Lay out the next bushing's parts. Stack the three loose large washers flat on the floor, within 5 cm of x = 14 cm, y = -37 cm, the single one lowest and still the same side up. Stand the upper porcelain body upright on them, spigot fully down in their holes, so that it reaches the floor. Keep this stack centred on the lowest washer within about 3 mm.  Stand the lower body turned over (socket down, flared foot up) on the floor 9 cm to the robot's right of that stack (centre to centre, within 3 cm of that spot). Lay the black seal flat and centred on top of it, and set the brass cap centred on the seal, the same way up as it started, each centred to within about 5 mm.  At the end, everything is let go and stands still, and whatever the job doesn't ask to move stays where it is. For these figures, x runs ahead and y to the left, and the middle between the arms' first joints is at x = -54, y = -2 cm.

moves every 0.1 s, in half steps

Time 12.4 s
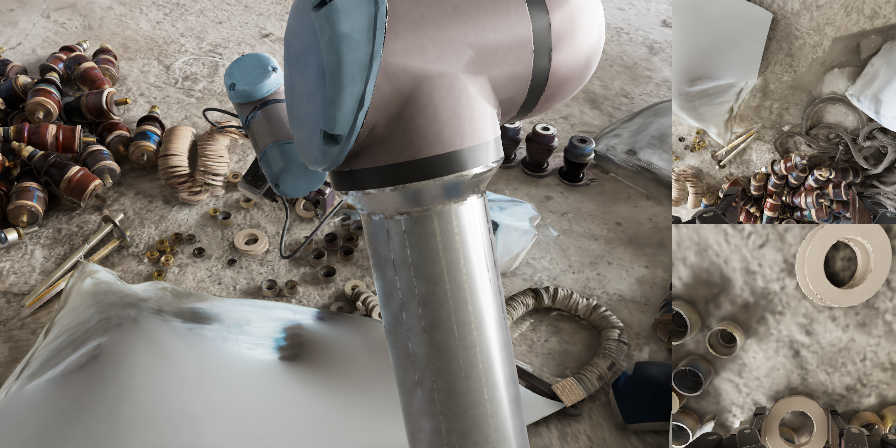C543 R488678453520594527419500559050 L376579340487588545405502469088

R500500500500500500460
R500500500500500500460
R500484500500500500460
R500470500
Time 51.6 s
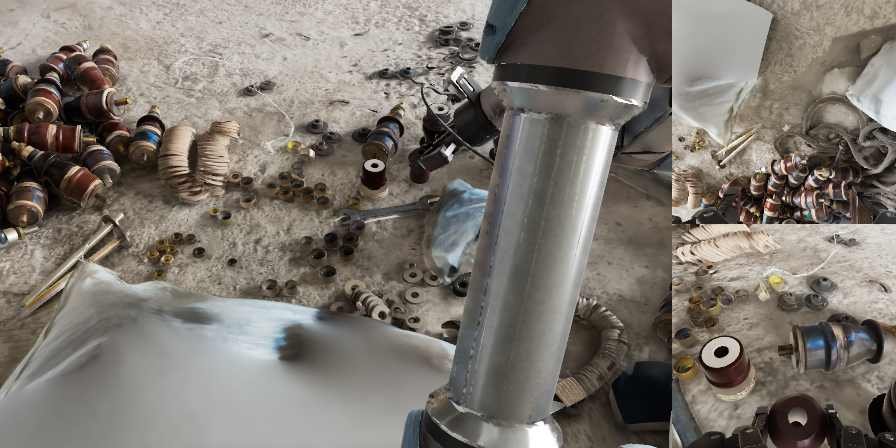C543 R536669475444577530546499589048 L376579340487588545405502469088

R503488499500500500512
R505476498500500500512
R514440490500500500511
R522404486
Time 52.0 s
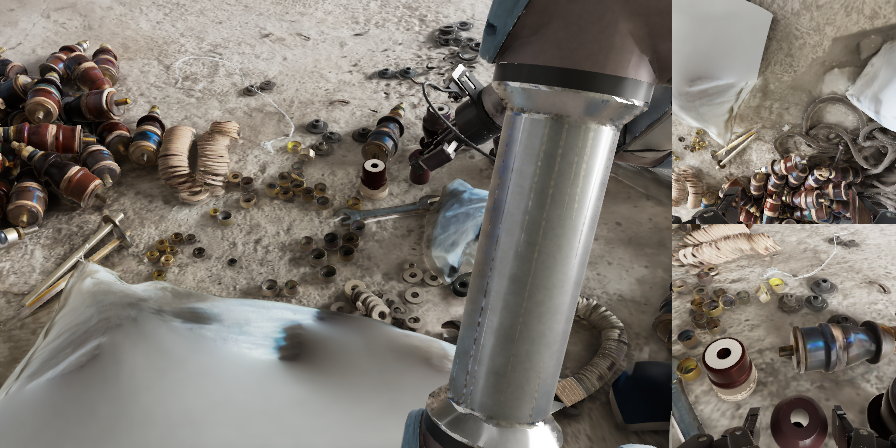C543 R537667475443577529546500589059 L376579340487588545405502469088

R529392447494510494500
R534388410486522487500
R530418364478536478494
R528448330472546471494
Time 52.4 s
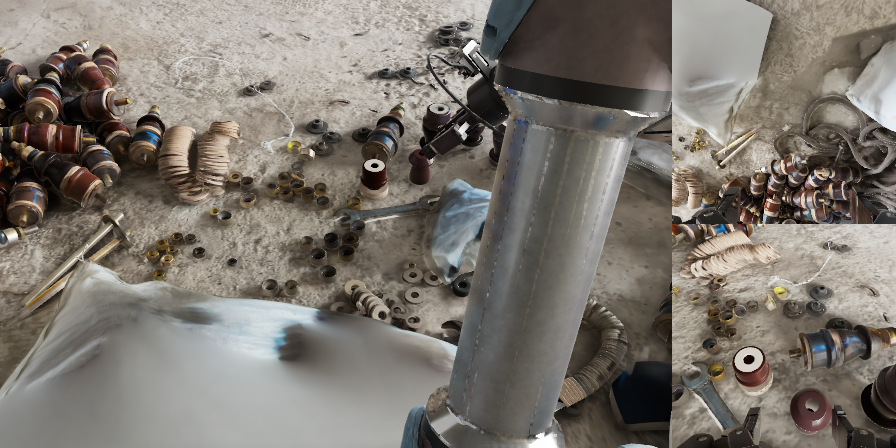C543 R540655466449581529553502585059 L376579340487588545405502469088

R525472307468552465490
R523488296466556465490
R521496289464558462491
R519500286464560462493
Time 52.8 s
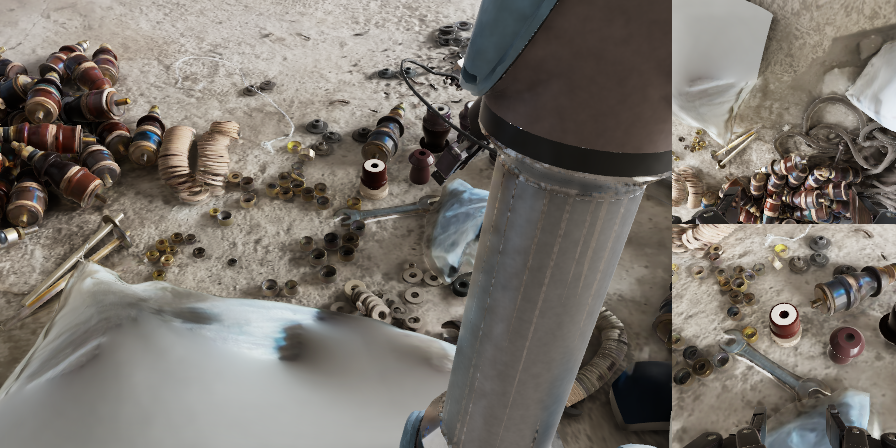C543 R543652442468591526571504570050 L376579340487588545405502469088

R519518288464560462492
R519534293464560462493
R518566326474546472495
R515592361482530479500
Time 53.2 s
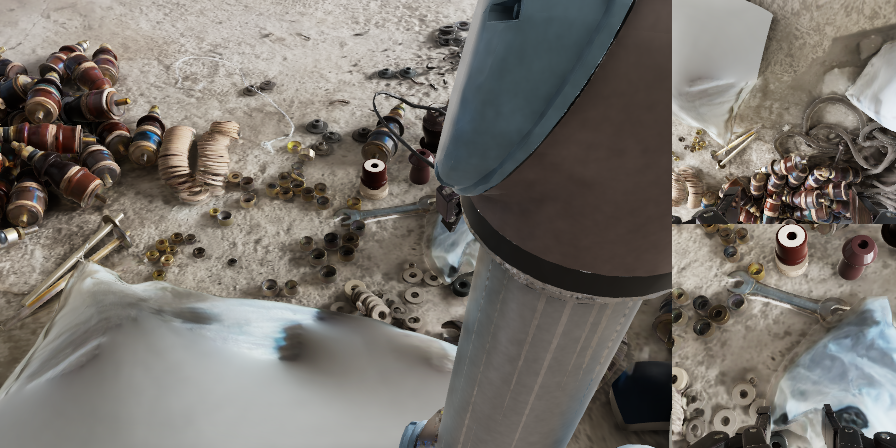C543 R545656418487598518586502551043 L376579340487588545405502469088

R510592404489518488500
R507582439496508494500
R504558463
R503536480
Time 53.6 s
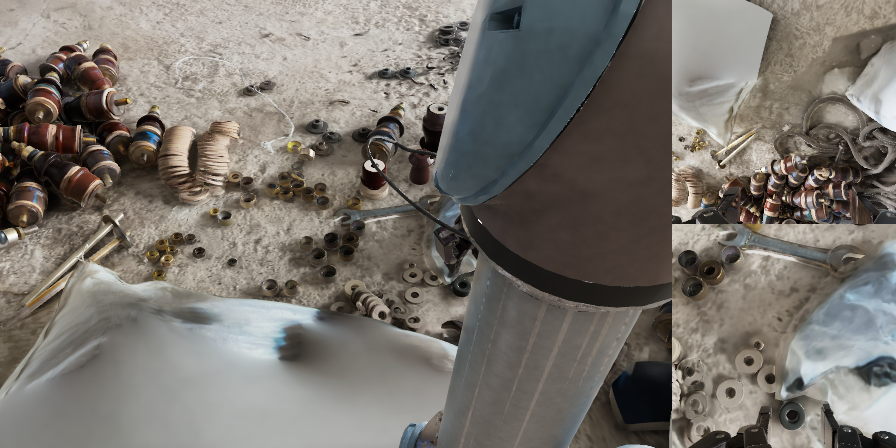C543 R546666409492598516589500547042 L376579340487588545405502469088

R503520491
R501510496
R501504498
hold
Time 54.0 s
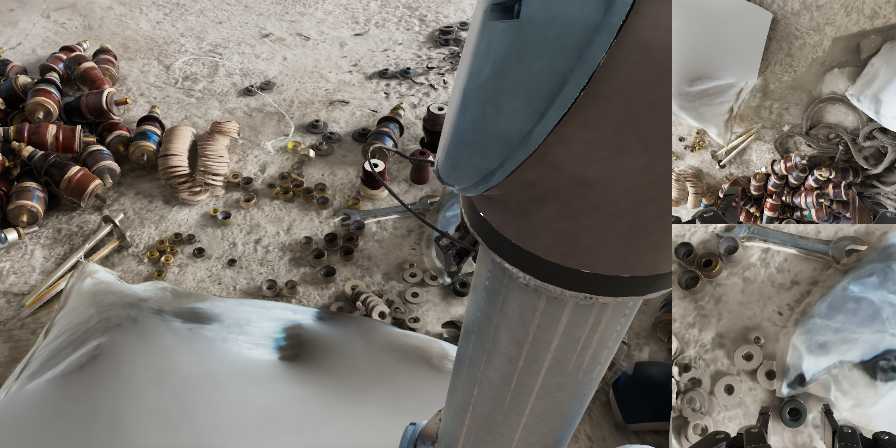C543 R546668408492598516589500546042 L376579340487588545405502469088

hold
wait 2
R500512500501500498493
R501524498501500498493
R501536498500500500493
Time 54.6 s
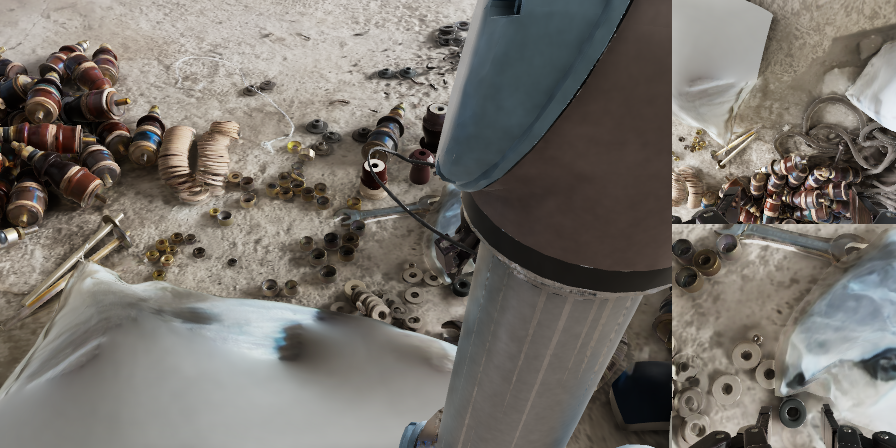C543 R547669408492598516589500546042 L376579340487588545405502469088

R499546497
R499542497
R499538497
R498530499
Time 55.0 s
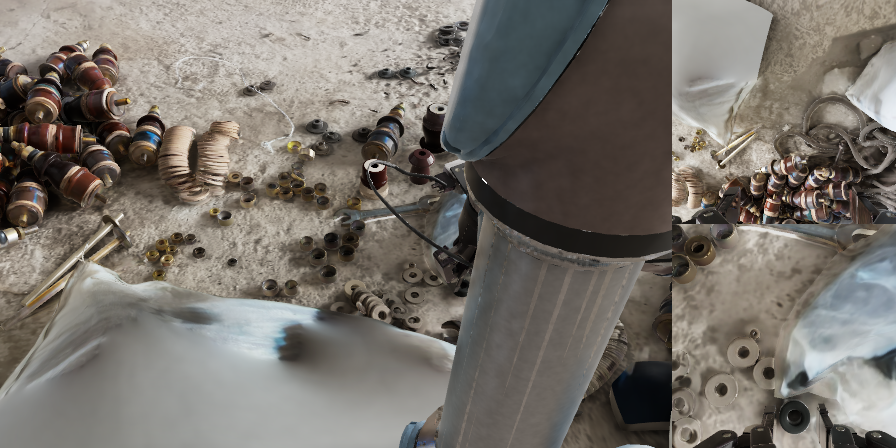C543 R547674408492598516589500546035 L376579340487588545405502469088

R498524499
R498516499
R498512499
R498506499
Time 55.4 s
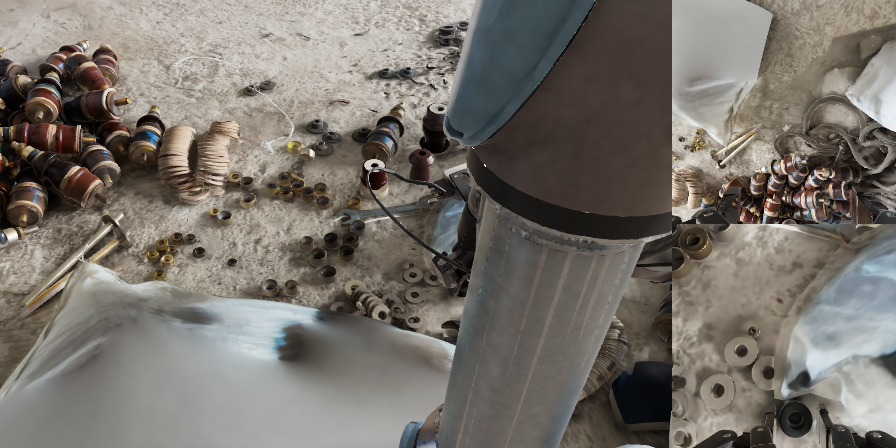C543 R547677407492598516589500546035 L376579340487588545405502469088

R500504500
R500502500500500500465
R499502502500500500465
R499500502500500500465
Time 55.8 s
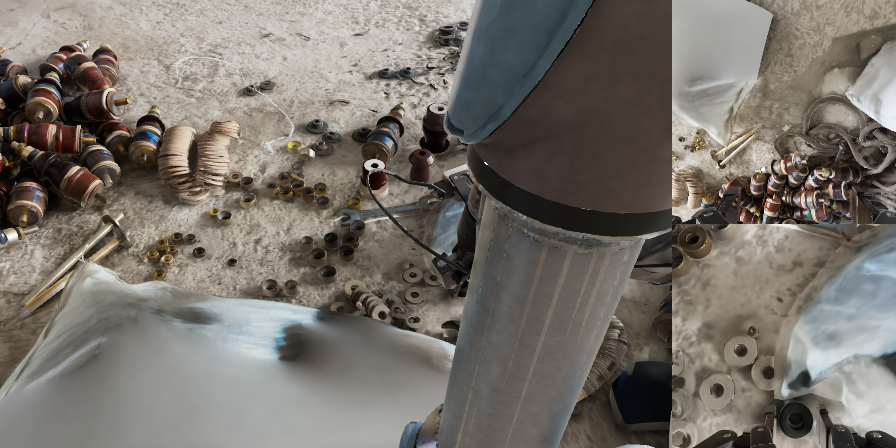C543 R547677407492598516589500546031 L376579340487588545405502469088

hold
R500500500500500500473
R499500502500500500473
R500486500500500500473
R501474498
R502438494
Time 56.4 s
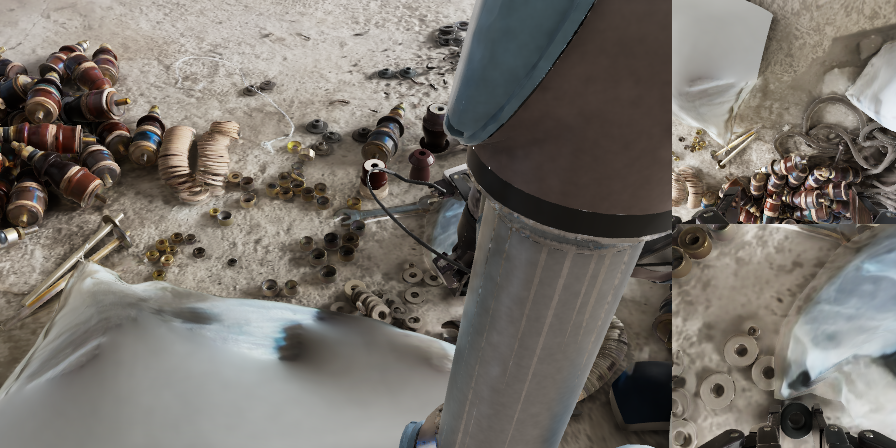C543 R547676407492598515589500546027 L376579340487588545405502469088

R503404491
R504372508
R502348526
R494372576500496500490
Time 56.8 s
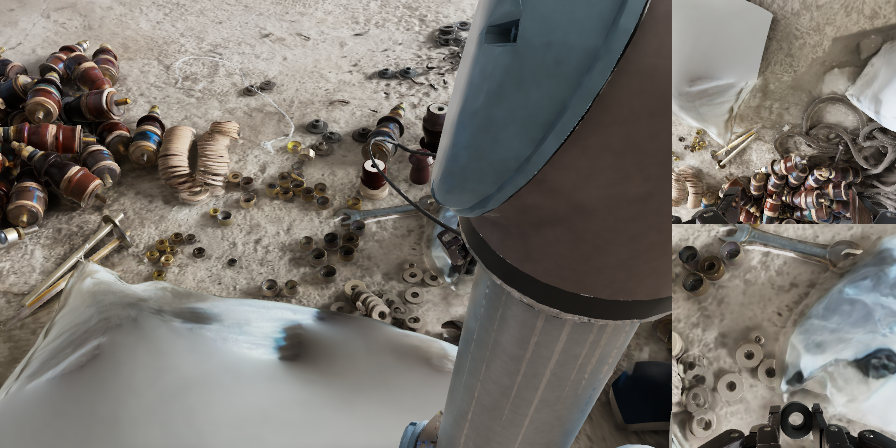C543 R547665408492598515589500546027 L376579340487588545405502469088

R488404621
R479440658500492500490
R477470682500492500490
R474486696500490500490
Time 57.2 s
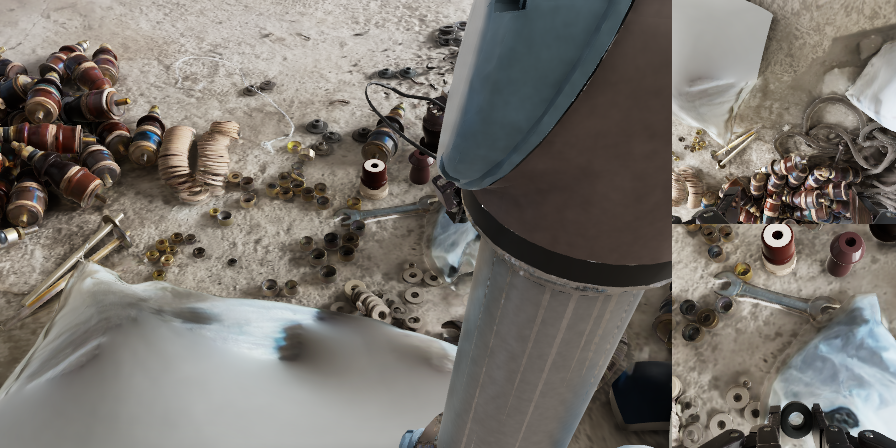C543 R545653425491598515587500549027 L376579340487588545405502469088

R472496702501490498490
R471502706501490498490
R470504708501490498490
R473512694500492500490
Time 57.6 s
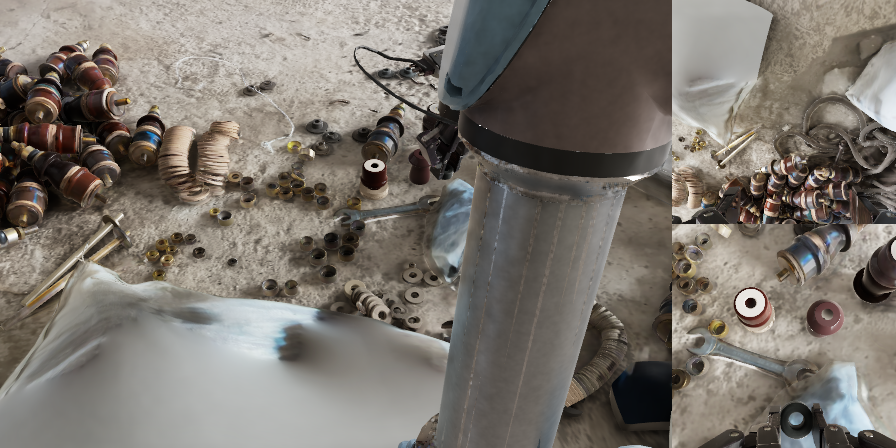C543 R542653450491598515585499552027 L376579340487588545405502469088

R475520680
R480522641
R486522607
R489516568
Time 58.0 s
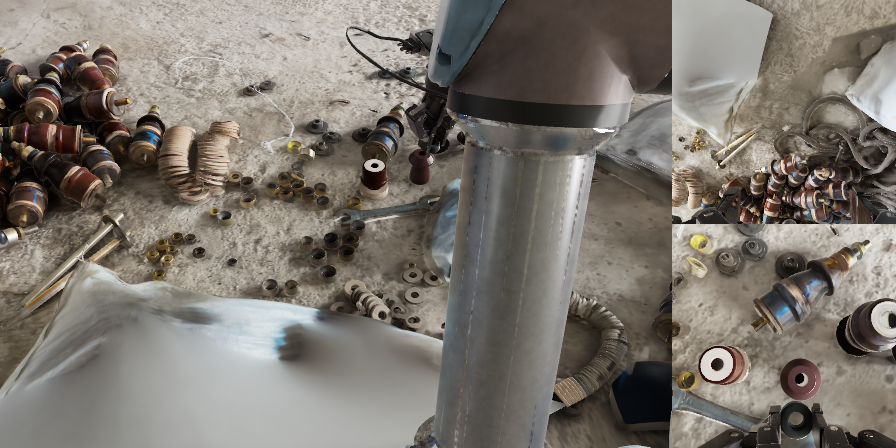C543 R540655469491598515584500554027 L376579340487588545405502469088

R492510540
R495506520
R497504509
R499502504
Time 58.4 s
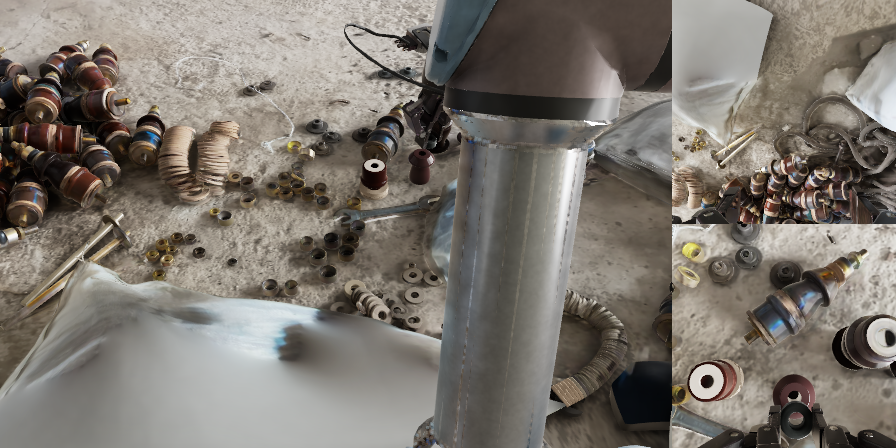C543 R539656472491598515584500554027 L376579340487588545405502469088

hold
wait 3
R497508503
R495516509
R493524514
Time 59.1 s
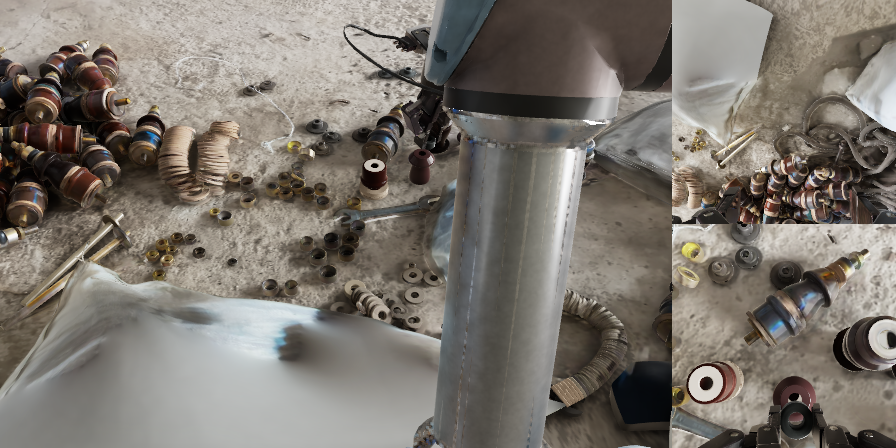C543 R539657473491598515584500554027 L376579340487588545405502469088

R492530518
R493528514
R494526511
R497522508
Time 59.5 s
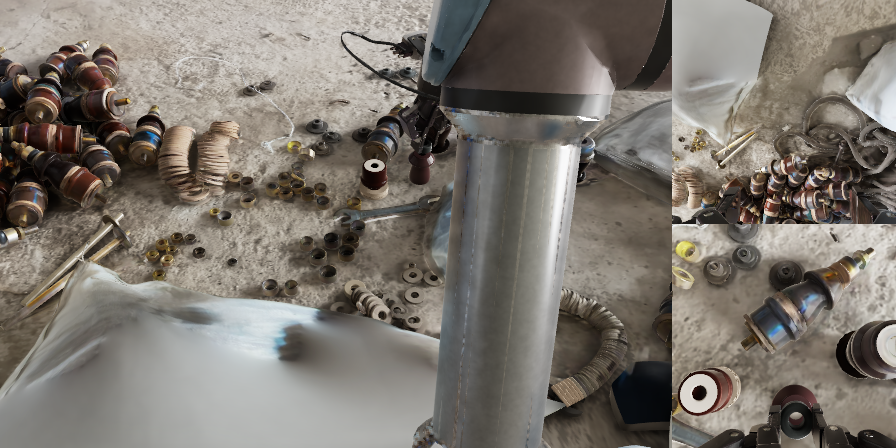C543 R538660474491598515584500554027 L376579340487588545405502469088

R499518504
R501514503
R499510502
R500508500
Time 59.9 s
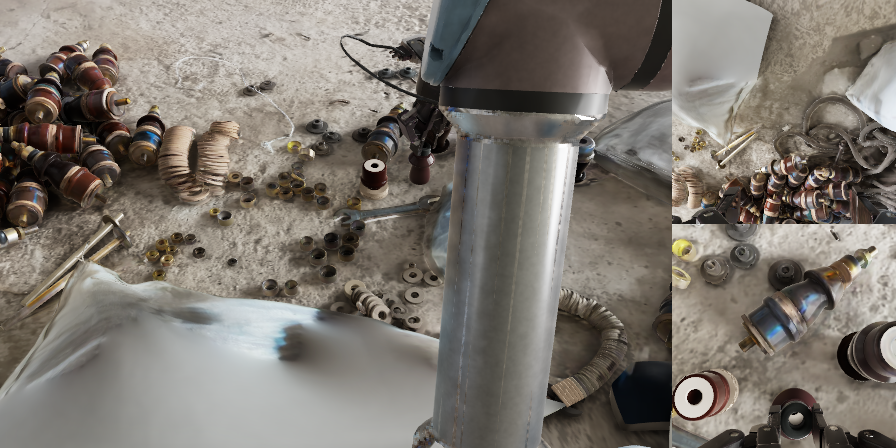C543 R537662475491598515584500554027 L376579340487588545405502469088

R500506500
hold
hold
hold
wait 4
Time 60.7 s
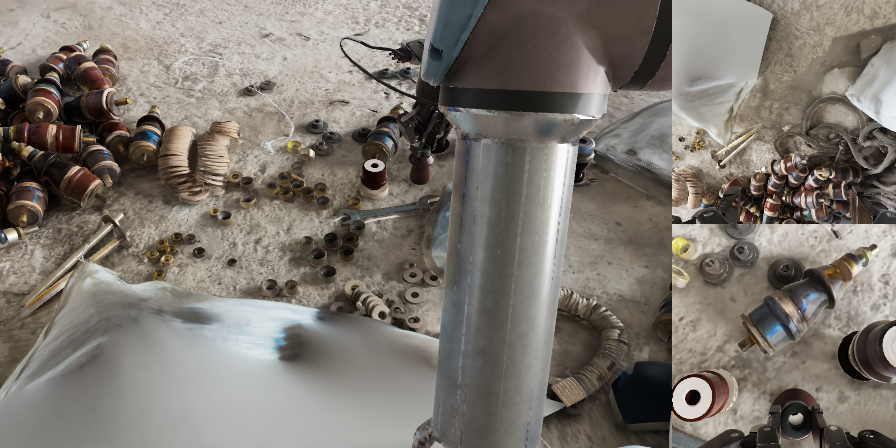C543 R537663475491598515584500554027 L376579340487588545405502469088

R500498500500500500514
R500498500500500500512
R500484500500500500512
R500470500500500500512
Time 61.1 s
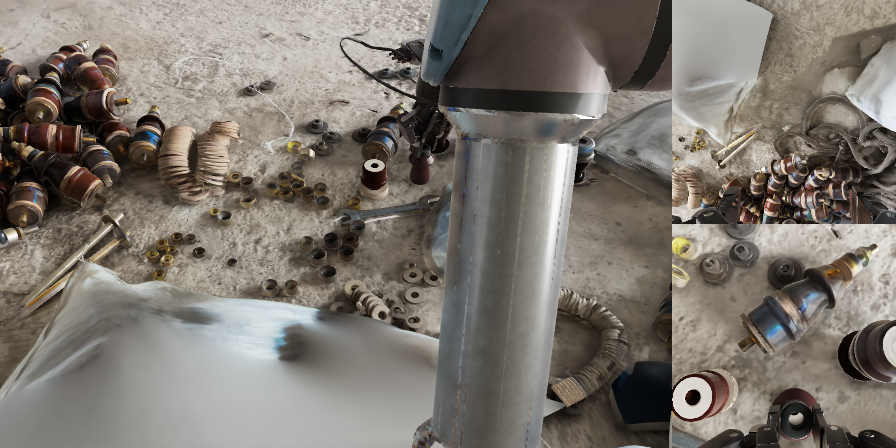C543 R537663475491598515584500554034 L376579340487588545405502469088

R470454489498500499512
R439438481497498497500
R388450463495496496500
R348464449492496493500
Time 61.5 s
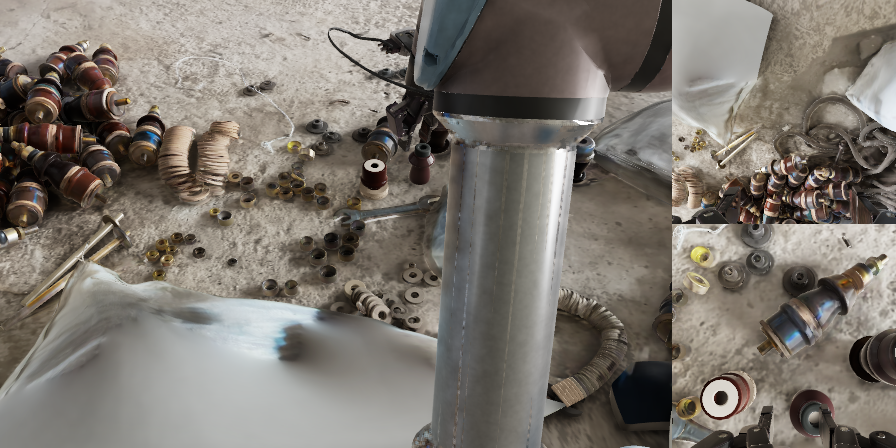C543 R531658472492599513584500554039 L376579340487588545405502469088

R318482439492494493500
R301496433490494492500
R292506429490494492500
R288512428490494492500
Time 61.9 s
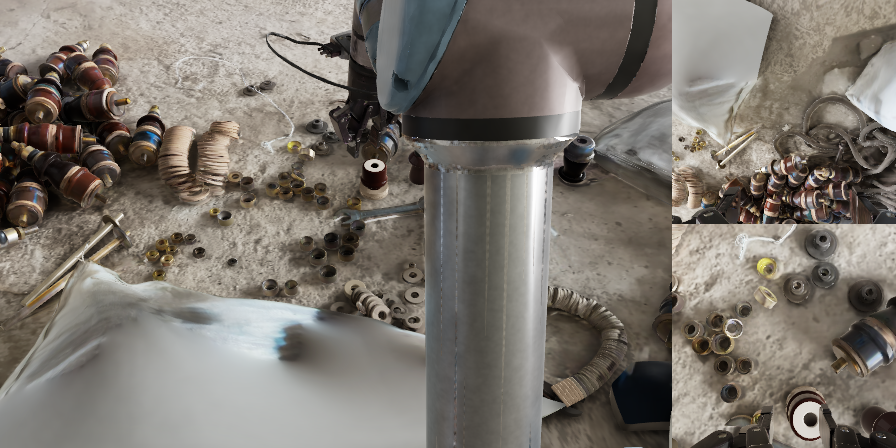C543 R508656465494599509583500556040 L376579340487588545405502469088

R287522425490494492500
R285526425490494492500
R285530425490494492500
R287534425490492492500
